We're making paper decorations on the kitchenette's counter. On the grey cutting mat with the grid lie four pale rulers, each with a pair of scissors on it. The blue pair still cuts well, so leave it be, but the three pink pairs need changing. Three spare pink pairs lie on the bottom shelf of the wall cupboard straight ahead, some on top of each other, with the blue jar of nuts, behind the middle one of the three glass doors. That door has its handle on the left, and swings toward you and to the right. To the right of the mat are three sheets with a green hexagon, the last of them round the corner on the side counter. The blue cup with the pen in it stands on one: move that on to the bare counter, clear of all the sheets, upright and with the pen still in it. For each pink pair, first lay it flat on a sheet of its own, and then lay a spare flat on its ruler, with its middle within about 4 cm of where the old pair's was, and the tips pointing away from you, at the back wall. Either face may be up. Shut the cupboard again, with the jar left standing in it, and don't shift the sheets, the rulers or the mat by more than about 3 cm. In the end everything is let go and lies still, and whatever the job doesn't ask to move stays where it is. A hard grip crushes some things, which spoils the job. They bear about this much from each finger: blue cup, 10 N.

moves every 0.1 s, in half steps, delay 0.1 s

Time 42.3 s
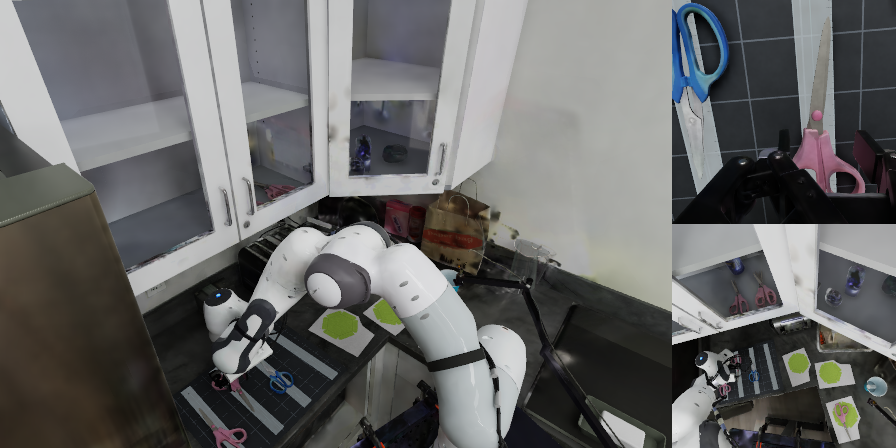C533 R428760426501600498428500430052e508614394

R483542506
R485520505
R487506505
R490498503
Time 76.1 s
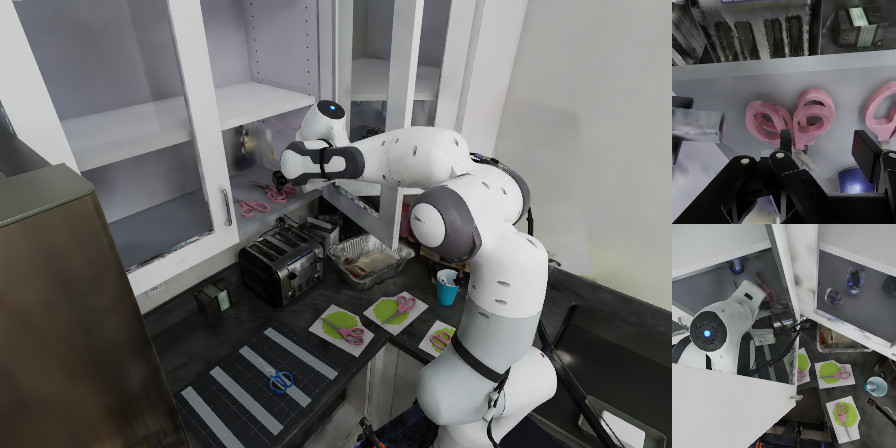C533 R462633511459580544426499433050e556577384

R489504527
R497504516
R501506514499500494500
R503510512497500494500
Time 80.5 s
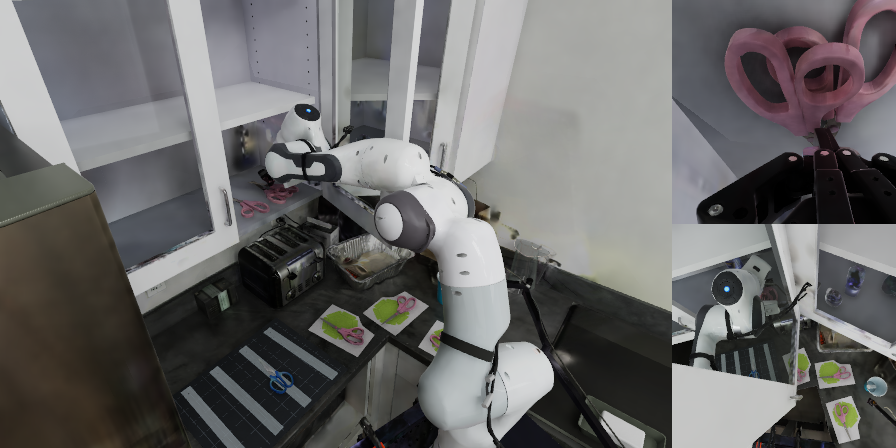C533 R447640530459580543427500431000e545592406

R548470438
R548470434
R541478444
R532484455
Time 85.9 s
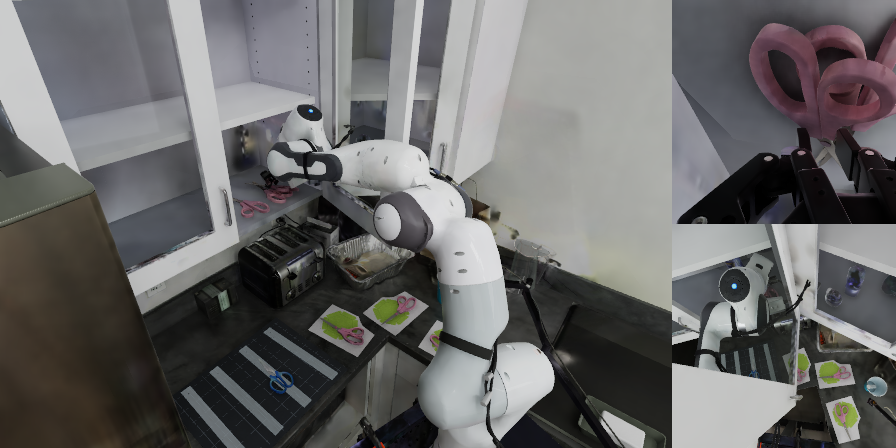C533 R448642533459581542434506425017e545595409

R507492489498500500483
R516480481498500500492
R526474460
R534464439
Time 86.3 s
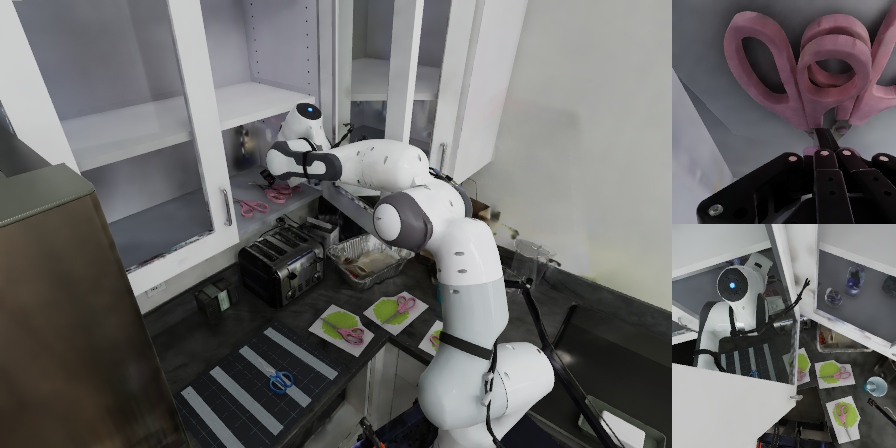C533 R447641532459580543434506425000e545594408

R537468431
R537476429
R532488443
R524496456
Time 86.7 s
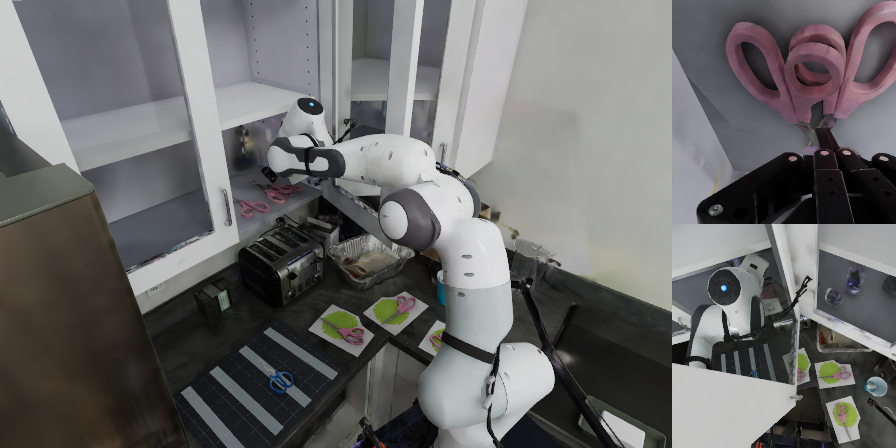C533 R450636527460581543434507425000e547590404

R517500467
R513500473
R510498477
R508500479
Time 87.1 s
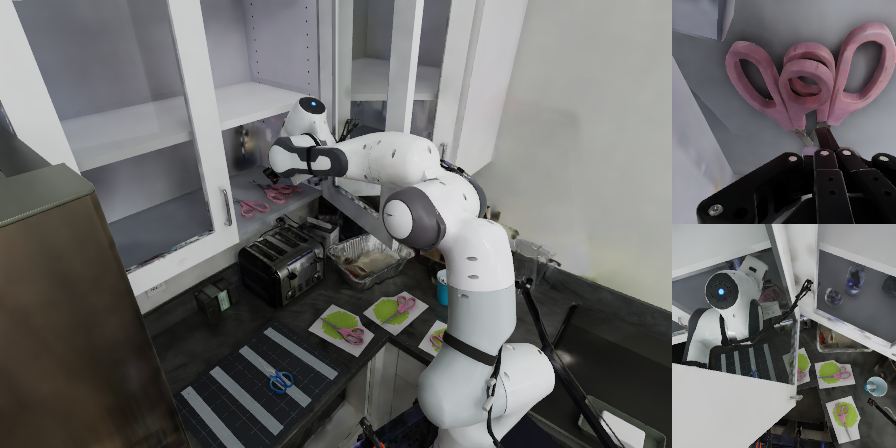C533 R452636525460581542433506426000e548588401

R506506482
R501512486
R499514494
R498510500
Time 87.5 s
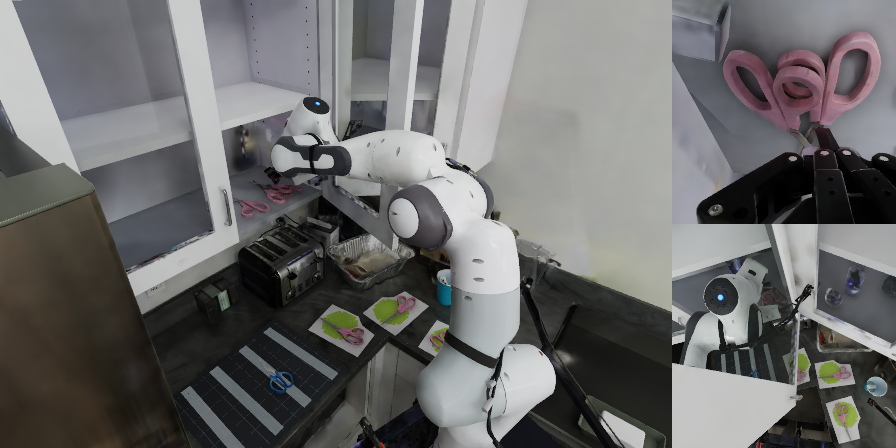C533 R453636522459581542433505426000e550586399

R498504504
R497500506
R497498506
R495498506
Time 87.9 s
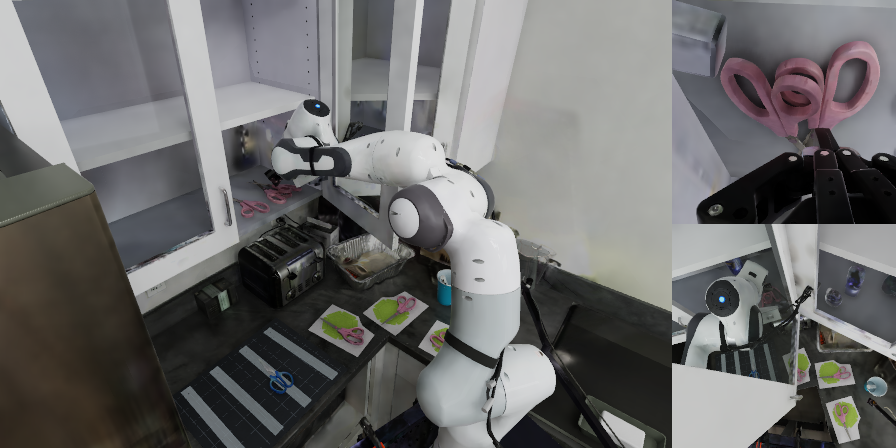C533 R453636522459581542434505425000e550586399

R495498506
R496498504
R495498506
R495498506
R496498504
R496498504
R496500504
R496502504
R496502502
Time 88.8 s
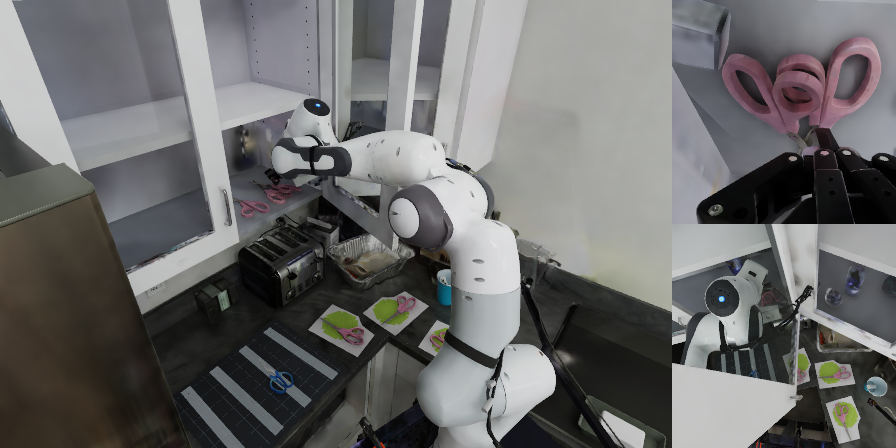C533 R453636523459581542434505425000e550586399

R498502502
hold
hold
hold
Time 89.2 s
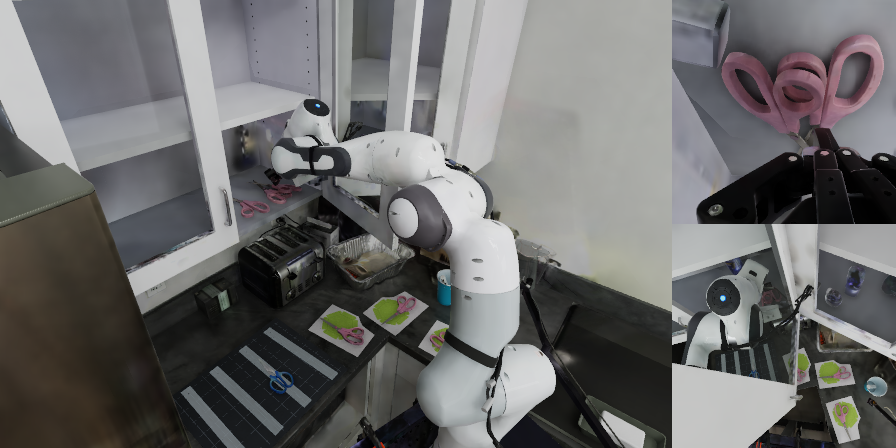C533 R452636523458581542434505425000e550586400

hold
hold
R500502496500500498540
R500502498500500498540
R502502498500500498540
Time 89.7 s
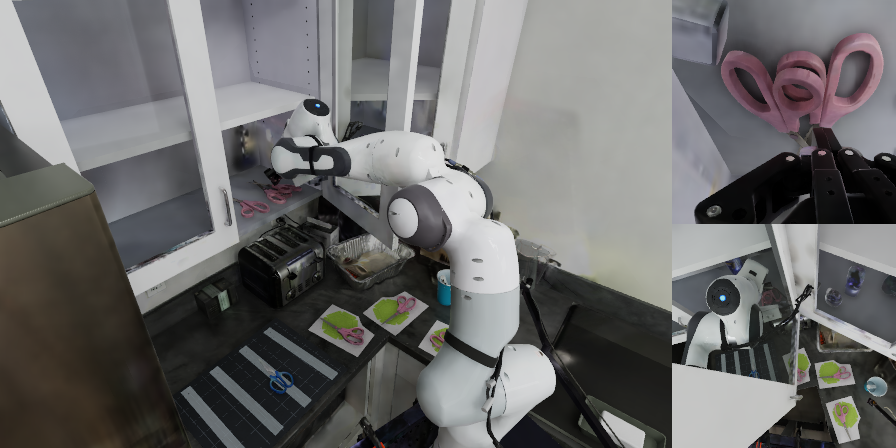C533 R452636523458581542434505425011e550586400

R504502498500500498540
R485504485498496500532
R467506471498494500524
R431510443496486502515
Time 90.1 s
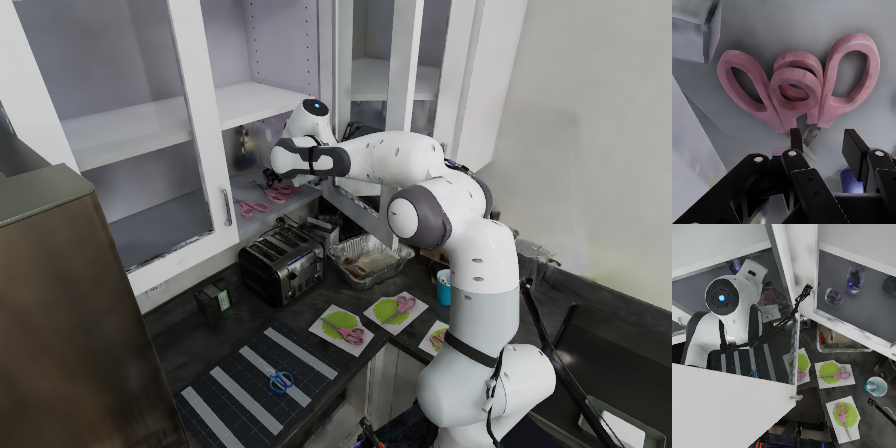C533 R451636522458581541435505424045e549586400

R401514420494480503507
R393520416493478505500
R397524422493480505500
R424534453496486504500
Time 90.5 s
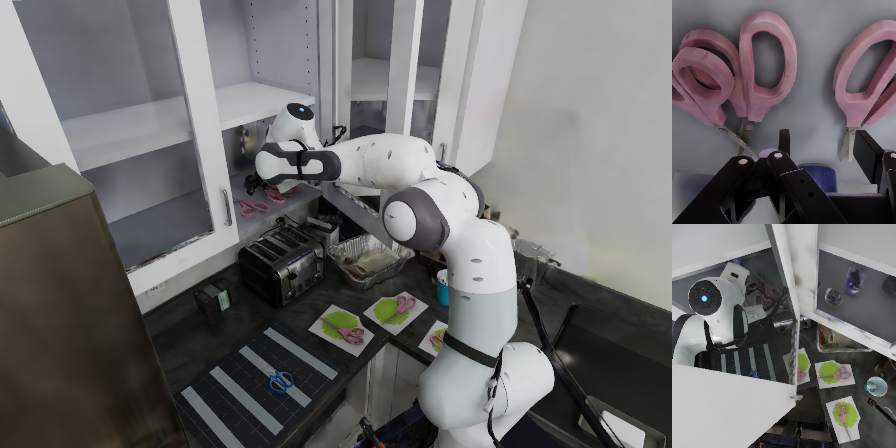C533 R435639509453581535443502418052e546587400

R446542481496492504500
R468538503
R479530514
R486514517
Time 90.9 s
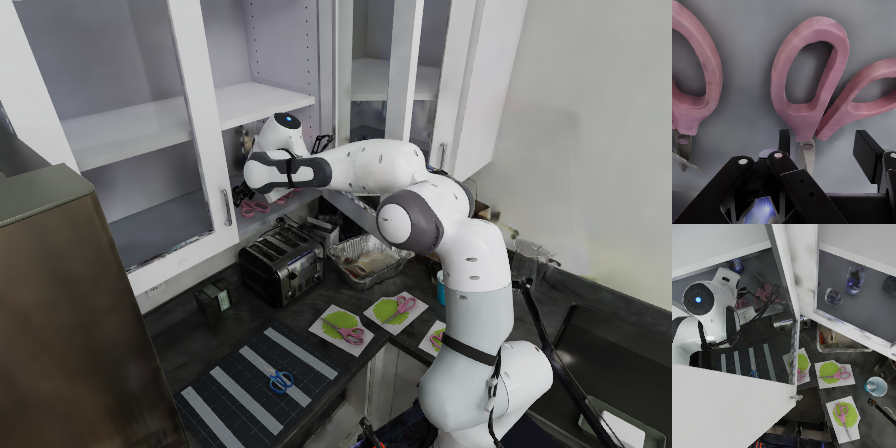C533 R429645506452583530446500416052e544589401

R489502513504500504500
R491494509506500505500
R491494507
R491496507
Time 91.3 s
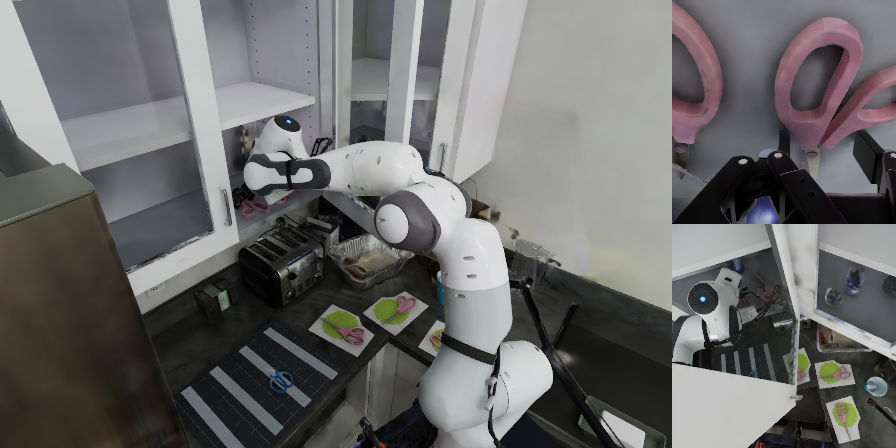C533 R429646507452582530446499416052e543590402

R493496507
R495498506502500502460
R498502504502500502460
R498500502502500500460
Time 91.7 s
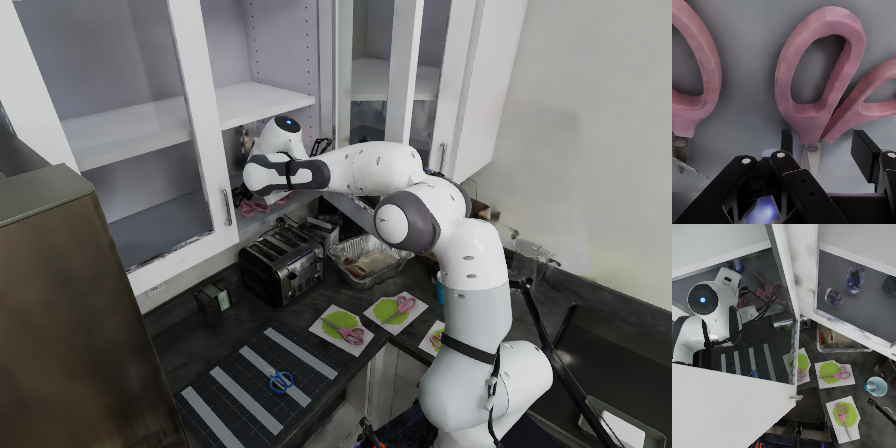C533 R428645507451581531446500416040e543590402

R500500500500500500460
R500502498500500500469
R502502498500500500471
R509486493500500500471
